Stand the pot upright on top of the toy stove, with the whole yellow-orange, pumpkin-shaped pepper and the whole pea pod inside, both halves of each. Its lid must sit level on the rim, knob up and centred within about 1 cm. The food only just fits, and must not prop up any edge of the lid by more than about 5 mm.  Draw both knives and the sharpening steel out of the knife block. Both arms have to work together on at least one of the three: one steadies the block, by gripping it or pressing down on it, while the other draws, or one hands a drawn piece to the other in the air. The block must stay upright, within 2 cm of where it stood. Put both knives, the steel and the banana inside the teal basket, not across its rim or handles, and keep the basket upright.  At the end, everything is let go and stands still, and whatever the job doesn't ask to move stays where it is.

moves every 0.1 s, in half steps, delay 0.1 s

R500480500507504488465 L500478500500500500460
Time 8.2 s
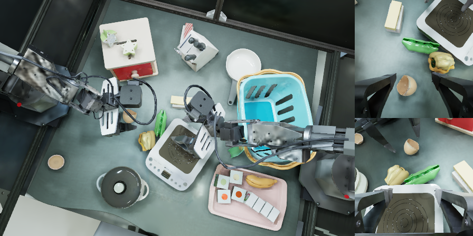C577 R503661279426564519453471417063 L471665290550587497493507600062

R503460502513508477465 L500456500500500500460
R498426509522510474479 L505422514498512496471
R496404512527510478500 L512398527498524493490
R506398542529512479500 L521392559496528489500
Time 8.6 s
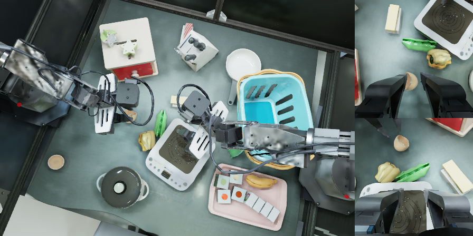C577 R505655282440574530444489418030 L470657292548587494505504600021

R515402567530512480500 L525394577494530491500
R517422576528512483500 L533410578492524491500
R516438578523510487500 L538426569492520491500
R517450581521510489500 L541438562493520492500
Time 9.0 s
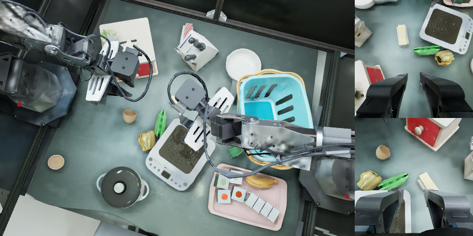C577 R510644294454576546440512421030 L474642306548586483528503596021

R509464554515508494500 L532458540495512494500
R507478553515508494500 L538462542495512494500
R507486560517508491500 L546460548498518493500
R510486573520508487500 L553458566498520493500
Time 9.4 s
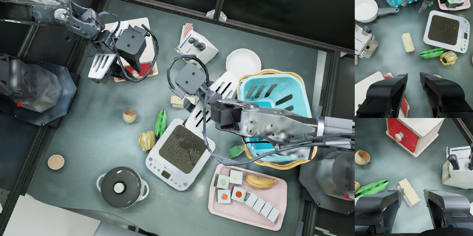C577 R512642303462575555438523425030 L480638314547585476541503591021

R506484555514506491500 L538466549496510495500
R502488547516506492500 L543470546496512495500
R498490549518508489500 L552472550498518493500
R499494554520510487500 L564468561498522493500
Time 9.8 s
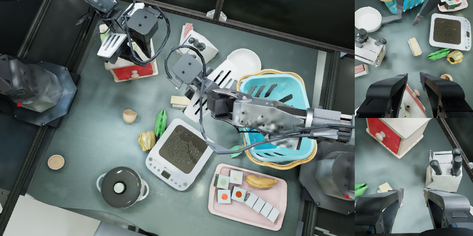C577 R514643312470572562439536430030 L487635322545585470552503586021

R498492542515508494500 L544474548498512493500
R499490537515508494500 L546478542498512493500
R496492538519510492500 L558478546499518492500
R495496539521510489500 L566478558499522492500
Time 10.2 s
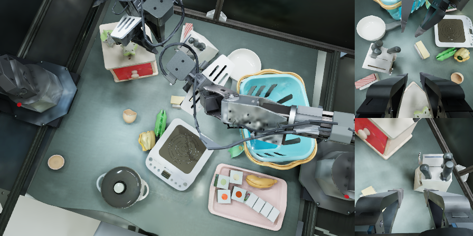C577 R515644317478569569439545435030 L494634328542584466560502580021

R492492527515506494500 L546478545498514493500
R492494524512504497500 L547480544498514493500
R488496526512506497500 L558480546500522490500
R489498527512506497500 L560484550500522490500
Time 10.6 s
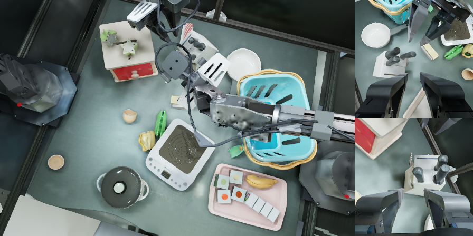C577 R515646321484565574440554440030 L503635336538583460570502571021

R489492517510504500500 L557488551500514493500
R492486511506502502500 L552490547499506494500
R492482507504502505500 L541488539499502494500
R491480506504502505500 L533492530500500493500
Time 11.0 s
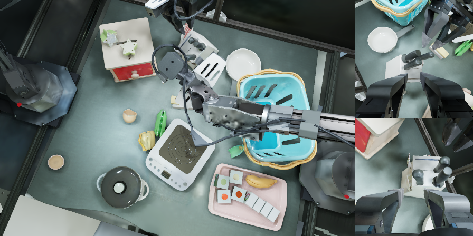C577 R515648323487564576441556442030 L511637343535583457576502566021

R494482505504502505500 L525496527500498493500
R494480505504502505500 L521498521500498493500
R496486502 L517490518500496493500
R498488503 L510488513500496493500
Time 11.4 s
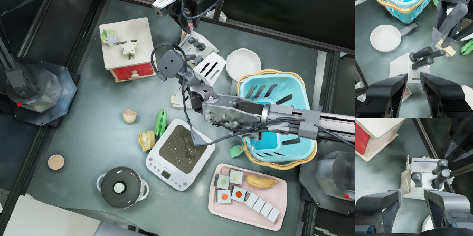C577 R514646324486563577440556443030 L514641345535583457576502565021

R497492500 L509486512500496493500
R497494500 L506488509500498493500
R500496500 L504492508499498494500
L502496507
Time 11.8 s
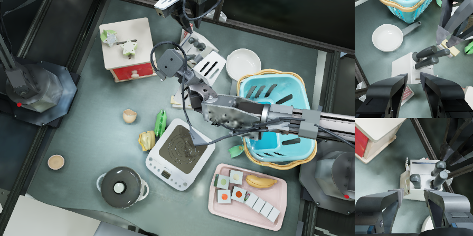C577 R514646324486562577440556444030 L515642346536583458576500565021

L501498506
L501492506
L499488504
L501486506
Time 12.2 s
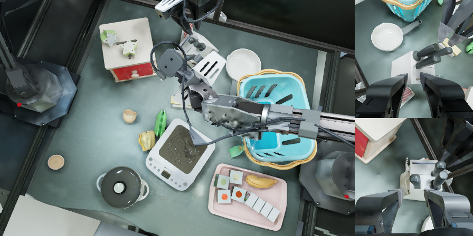C577 R514646324486562577440556444030 L515644346536583457576500565021

L501484506
L501482506
L501482506
L501482506
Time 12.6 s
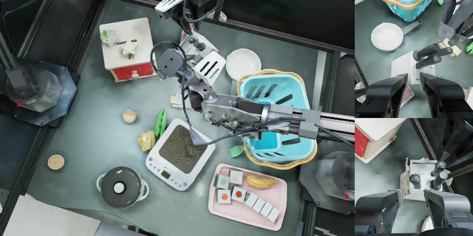C577 R514646324486562577440556444030 L515644346537582457575500566021

L500486503
L499486502
L500488500
L500490500
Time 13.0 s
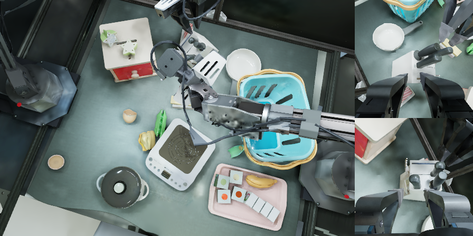C577 R514645324486562577439556444030 L515643346538582457575500566021

L500492500
L500496500
hold
hold
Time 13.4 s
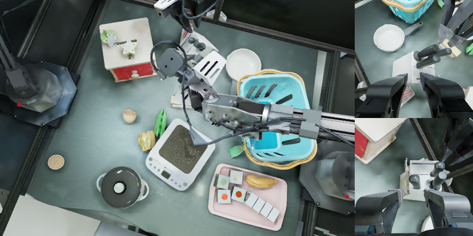C577 R514645324486562577439556444030 L515642346538582457575499566021

hold
L500506500
L499510502
L498514503
L496518502
L496520502
L494522501
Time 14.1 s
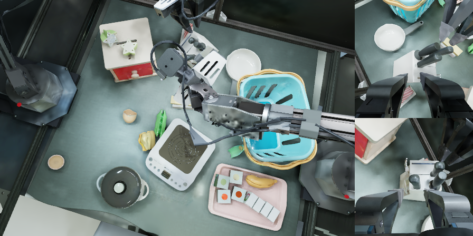C577 R514645324486562577439556444030 L515643347539582458575498566021

L497520500
L496522499
L496522499
L496524499
